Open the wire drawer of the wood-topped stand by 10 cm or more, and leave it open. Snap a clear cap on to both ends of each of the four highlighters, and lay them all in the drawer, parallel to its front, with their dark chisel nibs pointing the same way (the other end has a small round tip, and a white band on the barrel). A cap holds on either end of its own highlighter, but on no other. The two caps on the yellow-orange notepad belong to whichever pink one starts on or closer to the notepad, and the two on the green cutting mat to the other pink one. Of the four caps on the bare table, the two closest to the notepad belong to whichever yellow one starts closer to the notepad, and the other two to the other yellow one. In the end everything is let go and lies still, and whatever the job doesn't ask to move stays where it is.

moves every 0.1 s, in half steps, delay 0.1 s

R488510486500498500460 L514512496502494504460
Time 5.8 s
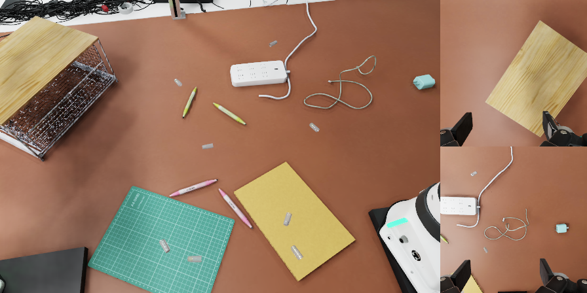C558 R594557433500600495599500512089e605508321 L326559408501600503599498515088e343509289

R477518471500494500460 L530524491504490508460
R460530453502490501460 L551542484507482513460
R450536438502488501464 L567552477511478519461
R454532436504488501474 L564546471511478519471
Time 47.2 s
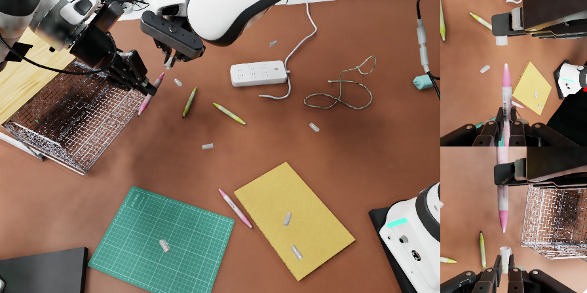C558 R462618389461592512413460528013e581515325 L454617362567571478567429478012e361510285

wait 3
R498494499
R499488494
R499488492
R499490489
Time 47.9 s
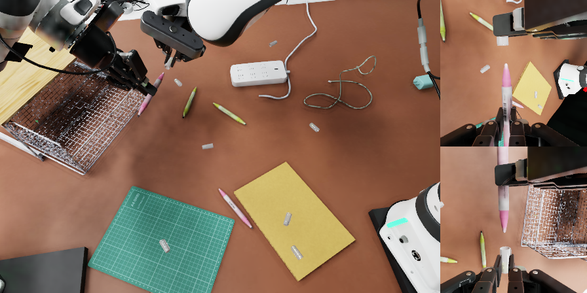C558 R462618389461592512413460528013e581514325 L454617362567571478567429478012e361510285

R499494489
R499498492
R498500493
R499500494
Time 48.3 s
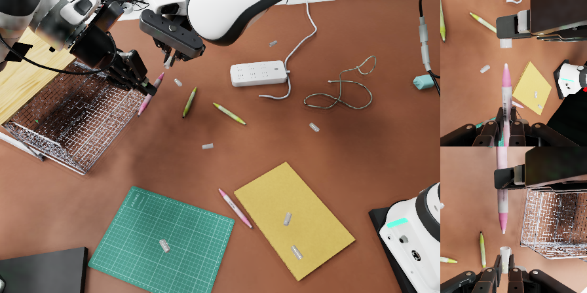C558 R462617388461591512413459528013e581514324 L454617362567571478567429478012e361510285

R498500496
hold
hold
hold
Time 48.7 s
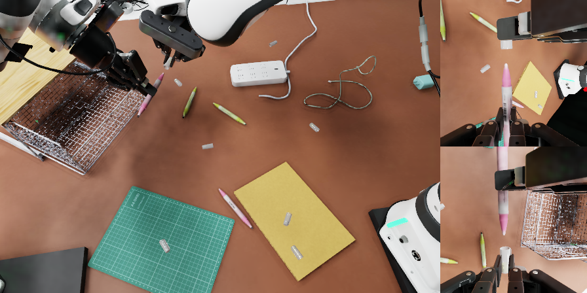C558 R462617387461592512413460528013e581514324 L454617362567571478567429478012e361510285

hold
R498500499
R498502496
R498502493
R498502493
R498502493
R498502493
R498500493
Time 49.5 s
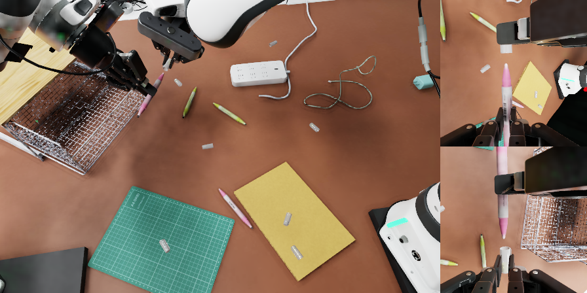C558 R461617386461592511413460529013e581514324 L454617362567571478567429478012e361510285

R497500490
R496500489
R494498485
R492496484
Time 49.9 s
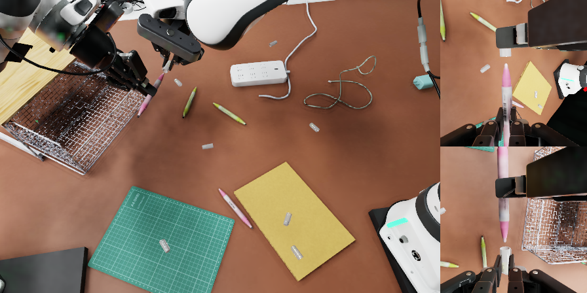C558 R461617385462592511413460529013e581514323 L454617362567571478567429478012e361510285

R494496482
R494496482
R494496482
R494496482
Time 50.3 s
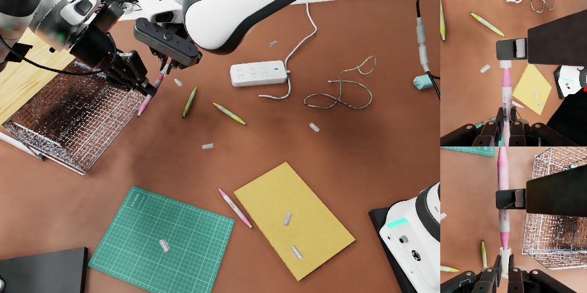C558 R460617382462592511413460529013e581514323 L454617362567571478567429478012e361510285

R494496482
R491496480 L499500507
R492496481 L501500511
R494496485 L501500511
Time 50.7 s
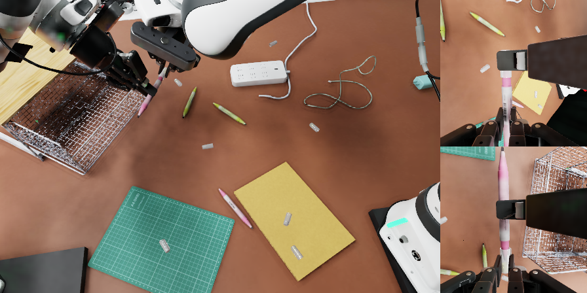C558 R459617379462592511413461529013e581513322 L454617362567571478567429478012e361510285

R491496480 L504500518
R489496476 L504500524
R489496476 L505500529
R485496473 L507500536
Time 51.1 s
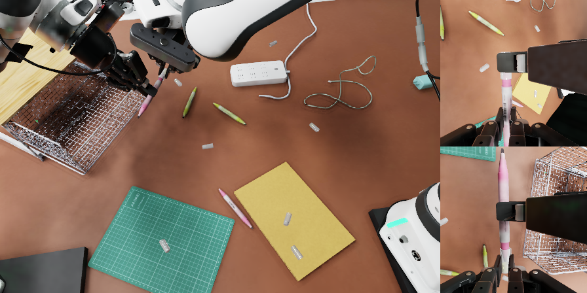C558 R459617378463592511413461529013e581513321 L454617361567570477567429478012e361510285

R487496474 L507500536
R486498476 L506500538
R484498475 L506502538
R484498475 L506502538
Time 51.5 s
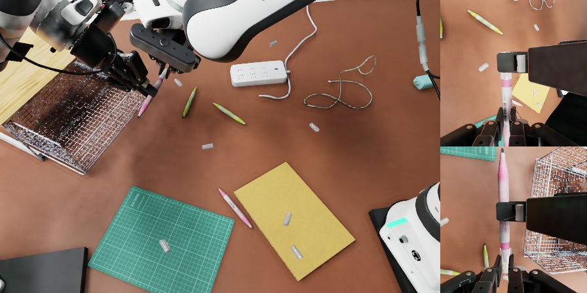C558 R460617378463592512413461530013e581513321 L454617361567570477567429478012e361510285

R484498475 L504502537
R483496476 L504500537
R483496476 L503500538
R483496476 L503500538
R486498482 L500500528
R489498489 L498500519
R492498494 L497500513
R494500498 L494500508
R494500498500498503527 L494500508
R494500498500498503527 L494500508
R494500498500498503527 L494500508
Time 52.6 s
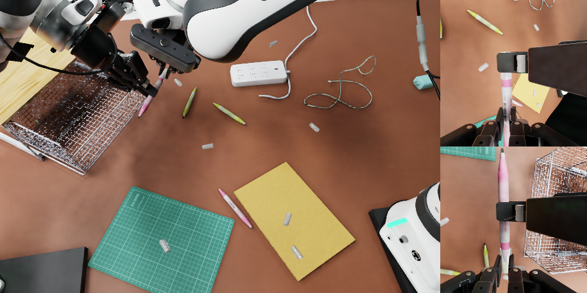C558 R460617378463592512413461529018e581513321 L454617361567570477567429478012e361510285

R494500498500498503518 L497500500
R494500501500498503508 L497498498
R494500501 L498498496
R494500501 L498496496
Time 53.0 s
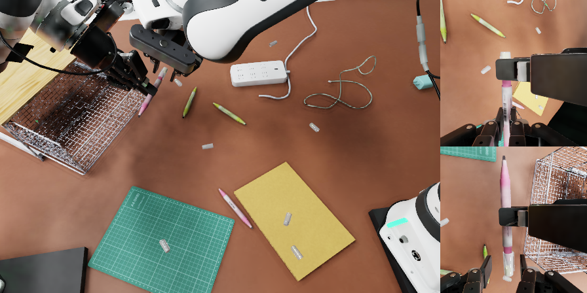C558 R459617378463592512413461529041e581513321 L454618362567571479567429478012e361510285

R496500502 L500498497
hold
hold
hold
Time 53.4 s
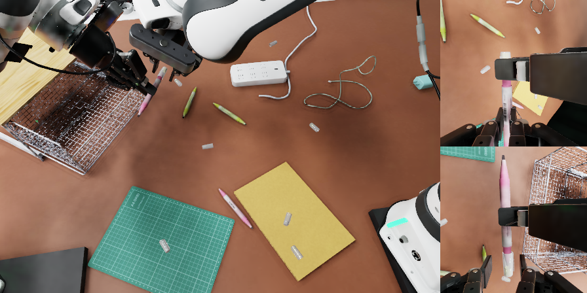C558 R459617378462592511413460529040e581513321 L454617362568570479567429478012e361510285

hold
R508484503
R518466504
R525458484494514498500
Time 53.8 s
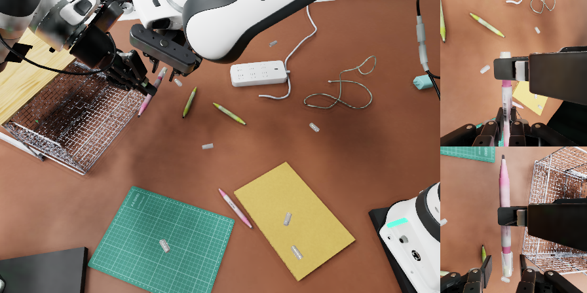C558 R459617378462592511413460528040e581513321 L454617362568571478567429478012e361510285

R533456465488528496500
R531482438482542494500
R528504420478550493500
R519526411476552491500
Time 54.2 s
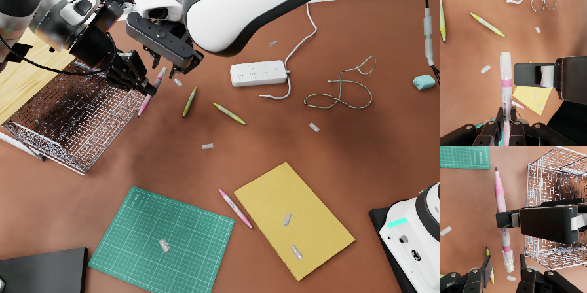C558 R460612375462592511416460538040e584511317 L454617362567571478567429478012e361510285

R515538413477554490500
R513540419480556489500
R512540423480556489500
R512544417480556489500 L502494507
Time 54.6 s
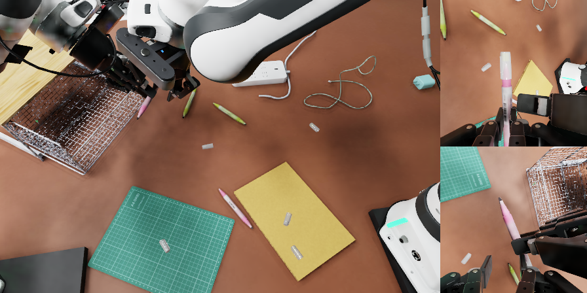C558 R461617361466594509430469565040e584510314 L453619361566571477568430478012e361510285

R509548408480554489500 L503486515
R505552397480554487500 L507482521
R499552395482554488500 L509480520
R499548410483556489500 L506496505
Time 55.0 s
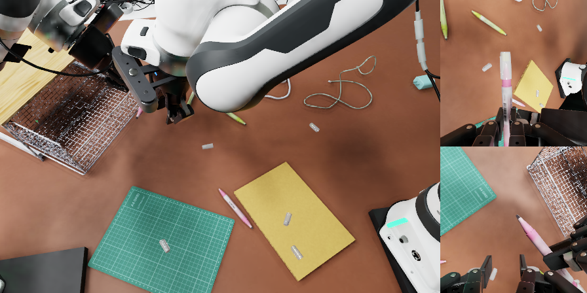C558 R462622351470595507447477582040e583510312 L453618361566571478568430478012e361510285

R500548426486556489500 L502508494
R499548433486558489500 L497514490
R499548433486558489500 L497516490
R498548432487558487500 L497514490
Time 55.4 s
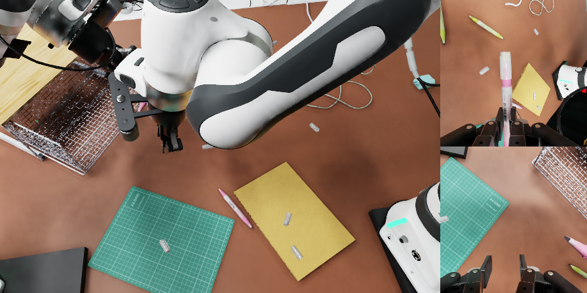C558 R461630335476597505473488596040e580511311 L454616363568570479567429478012e360510285

R498548432487558487500 L499512494
R496546431490558487500 L500508497
R492546433490558487500 L499504502
R491546434493558487500 L499502504
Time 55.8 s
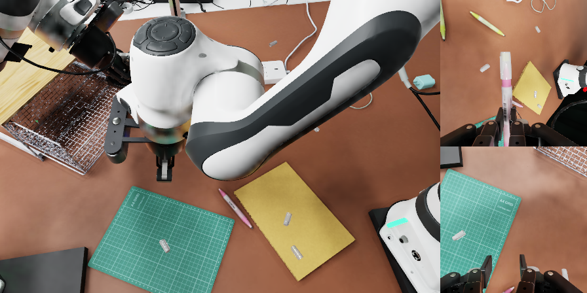C558 R462636322481598503500497600040e576513311 L454617361567571478567429479012e361510285

R488546437493558487500
R486546438494558485500
R486546438494558485500
R486546438496558486500
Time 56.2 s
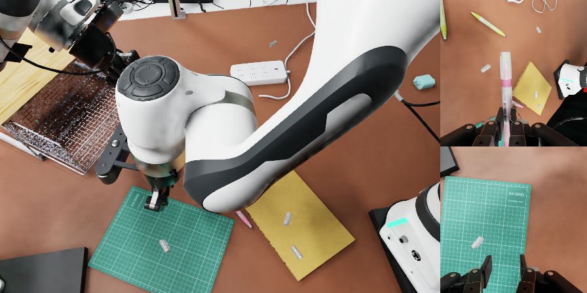C558 R462643310486599501527503596040e571515311 L454617362567571478568429479012e361510285

R486546438497558485500
R486548438498560486500
R485546442500558484500
R484536462501544488500
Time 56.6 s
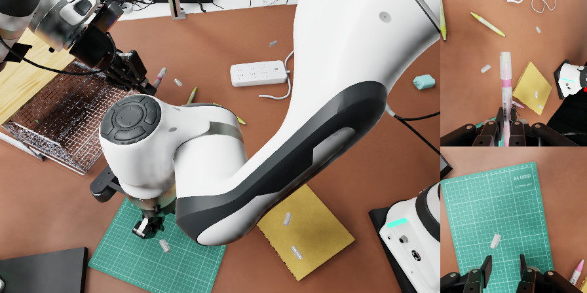C558 R461649298491600499552506585040e565518309 L454617362567571478567429479012e361510285

R485534470501538488500
R486530479503534490500
R488528480504532488500
R488524486506526489500
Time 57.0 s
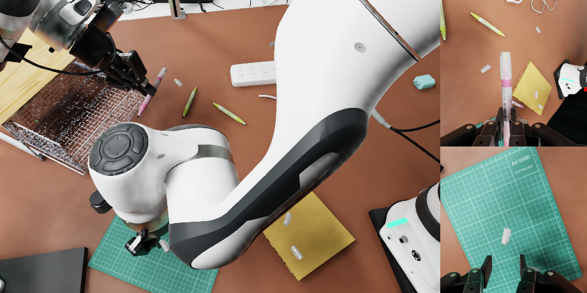C558 R461653291494600498567506574040e561521308 L454617362567571478567429478012e361510285

R489524489505522491500
R490522497506518492500
R490522500506516492500
R492522501506514492500
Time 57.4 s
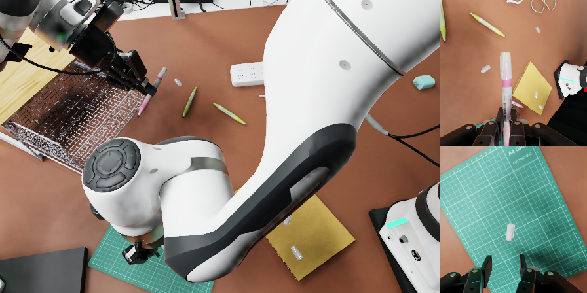C558 R460656287496600497573505568040e558523307 L454617362567571478567429478012e361510285

R490518503506512492500
R492520507508510493500
R493522509507508495500
R493518512507506495500
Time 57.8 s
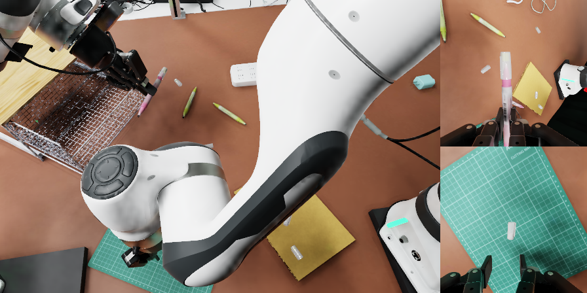C558 R460658286497600497576504565040e557524307 L454617362567571478567429478012e361510285

R491514511507504495500
R489508511508504496500
R489506511507504498500
R489506511507504498500
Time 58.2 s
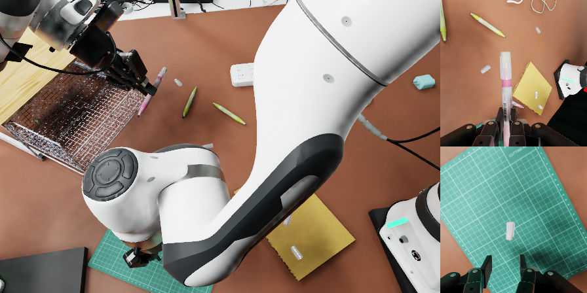C558 R461660286498600497576504564040e556525307 L454617362567571478567429478012e361510285

R491506511507504498500
R493506509505504497500
R496504505505502497500
R498502503
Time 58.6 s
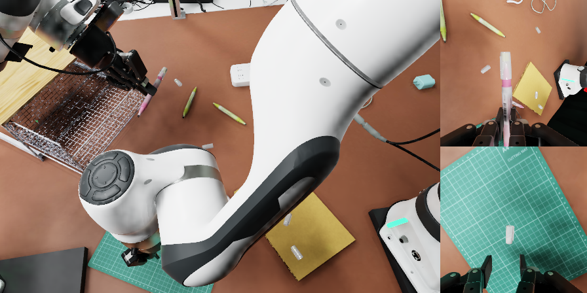C558 R459660287498600499577502563040e555525307 L454617362567571478567429478012e361510285

hold
hold
hold
hold
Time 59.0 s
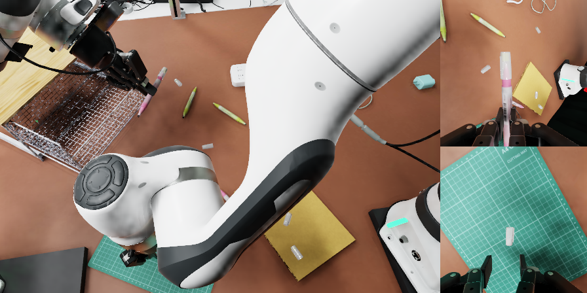C558 R459661287499600500578500563040e554526307 L454617362567571478567429478012e361510285

hold
R498514509500504500500
R493528515500508500500
R490544523500510500500
R485554519499510502500
R482554514498510503500
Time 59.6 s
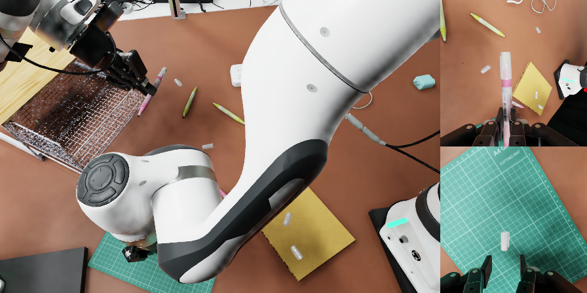C558 R459664290501600501580499560040e553528307 L454617362567571478567429478012e361510285

R482548506498508503500
R484540500498506503500
R485530496498504506500
R484524495498502506500
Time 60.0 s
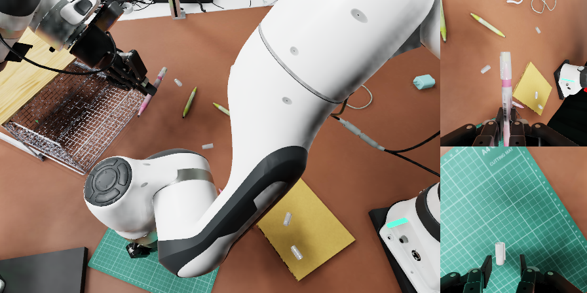C558 R459670292502600501582498557040e549531309 L454617362567571478567429478012e361510285

R487522494
R488522496
R488518496
R488516496
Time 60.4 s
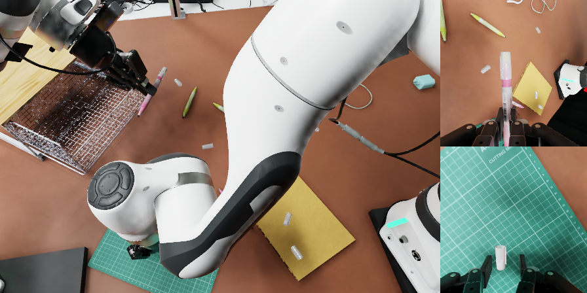C558 R458673292501600501582498557040e548533309 L454617362567571478567429478012e361510285

R488514496
R488510496
R490506497
R490504497
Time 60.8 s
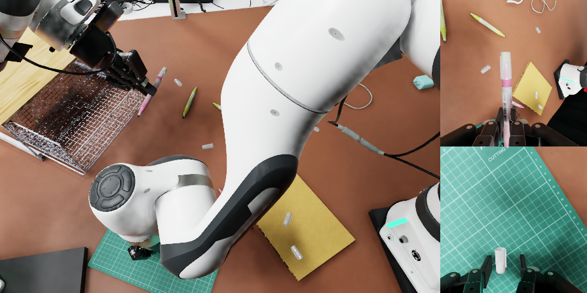C558 R458675292502600501582498557040e547534309 L454617362567571478567429478012e361510285

R490502497
R492502497
R497502498
hold
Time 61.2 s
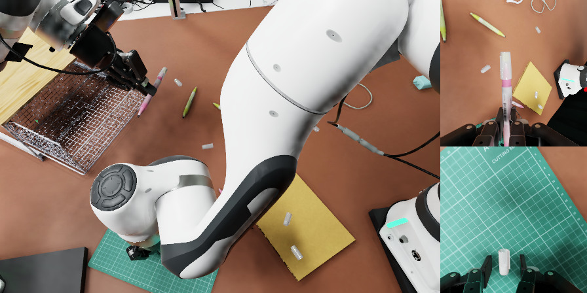C558 R457675292500600500582500557040e546534309 L454617362567571478567429478012e361510285

hold
hold
hold
R503500500500500500460
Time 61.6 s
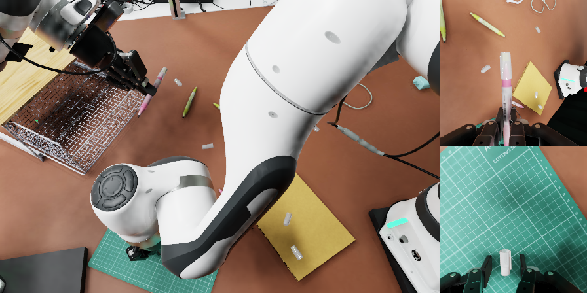C558 R457675292499600500582501557040e546534309 L454617362567571478567429478012e361510285

R503500500500500500460
R503500500500500500463
R503500500500500500473
R503500500500500500483
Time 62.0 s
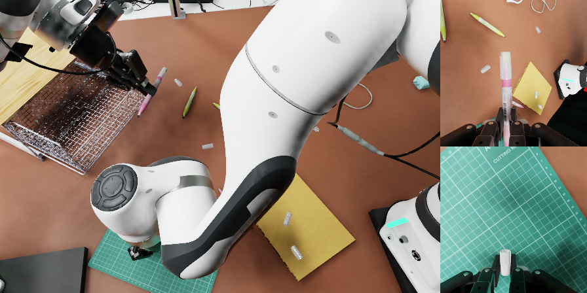C558 R457675292499600500582501557015e546534309 L454617362567571478567429478012e361510285

R503500500500500500488
R503500500500500500488
R503500500500500500488
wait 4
R503480500
R503460500
R501426506502510504490
R500394510503522510490
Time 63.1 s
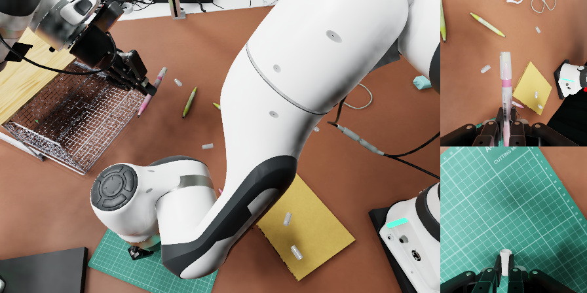C558 R456674292498600500583501556013e547533309 L454617362567571478567429478012e361510285

R496374530503534512490
R496368548502542517490
R494374566501548518490
R490382577499550520490
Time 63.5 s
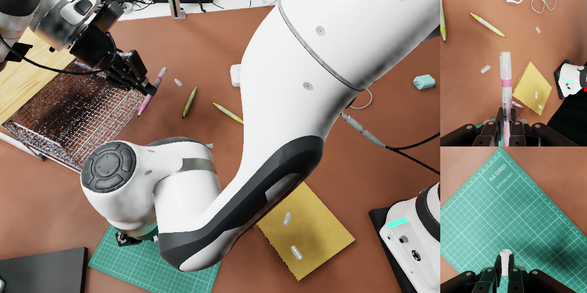C558 R453659296491599503590507543013e554526307 L454617362567571478567429478012e361510285

R488390580498552522490
R485394577495552522490
R483396576494550523490
R482396575491550524490
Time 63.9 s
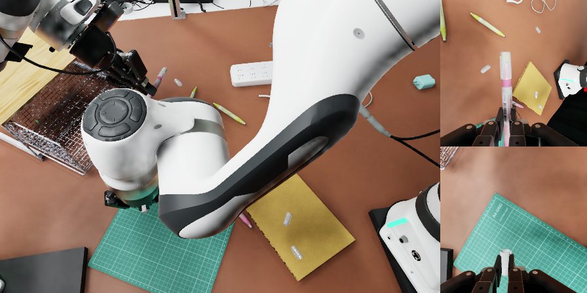C558 R449643308480598508597518519013e563519307 L454617362567571478567429478012e361510285

R482396575491550524490
R482396575490548525490
R484402574489546524490
R486408573489544524490
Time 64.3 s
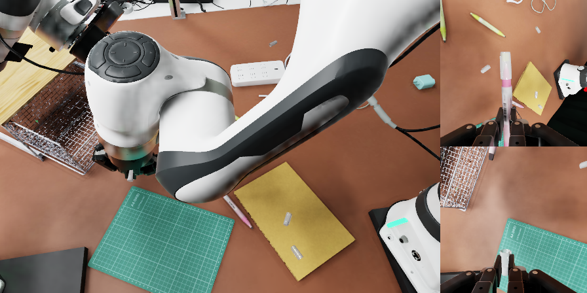C558 R444629320470595512595531494013e569516307 L454617362567571478567429478012e361510285

R495430567488536518490
R504452557489526514490
R510470546493518509490
R511482531493512505490
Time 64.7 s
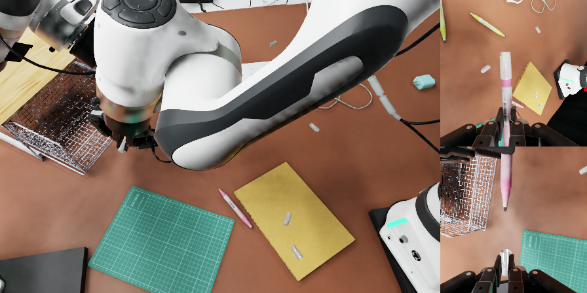C558 R442619331462592514589540477013e574513308 L454617362567571478567429478012e361510285

R511488524495508503490
R511490519496504502490
R511492519
R512492520
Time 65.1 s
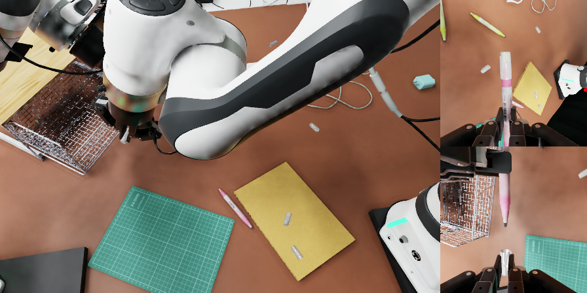C558 R443618334461591514587541473013e575513308 L454617362567571478567429478012e361510285

R512490517
R511490519
R511490519
R509490515
